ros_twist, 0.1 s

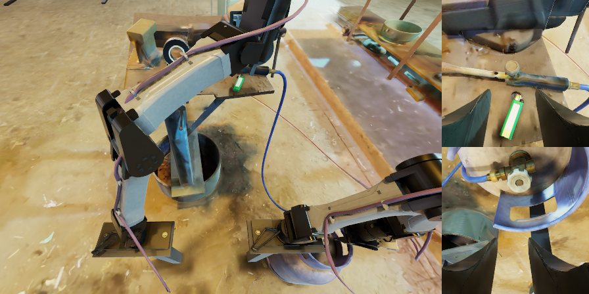R 14 -461 615, 3 0 -100, -97 23 -3, 34. L 429 -102 1095, 98 1 -21, 1 -100 -1, 50. Camera -113 -20 1352, 58 -2 -81, -2 -100 1

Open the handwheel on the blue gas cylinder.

right_twist: {linear: {x: -0.001, y: -0.005, z: 0.000}, angular: {x: -0.03, y: -0.03, z: -0.02}}
right_gripper: {position: 0.035}
left_twist: {linear: {x: 0.000, y: 0.000, z: 0.000}, angular: {x: 0.00, y: 0.00, z: 0.00}}
left_gripper: {position: 0.051}
